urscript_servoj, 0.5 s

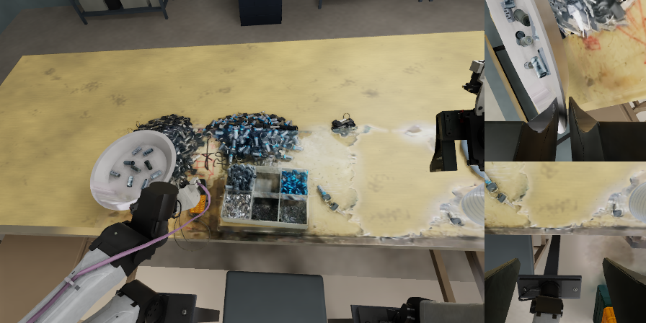R joints -10 86 110 -88 -5 -11, 274 -353 303, 43 1 -90, 2 -100 1, 87. L joints -26 52 34 -31 -41 48, 248 338 156, 73 38 -57, -46 -34 -82, 9. Camera -1 -2 772, 51 12 -85, 6 -99 -10
servoj([-0.1789, 1.5064, 1.9137, -1.5396, -0.0810, -0.1853]) # right
rq_move(0) # right
servoj([-0.4451, 0.9066, 0.5870, -0.5336, -0.7083, 0.8408]) # left
rq_move(228) # left

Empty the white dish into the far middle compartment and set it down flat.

servoj([-0.7159, 1.0159, 0.7140, -0.6386, -0.7486, 0.6374]) # left
rq_move(255) # left
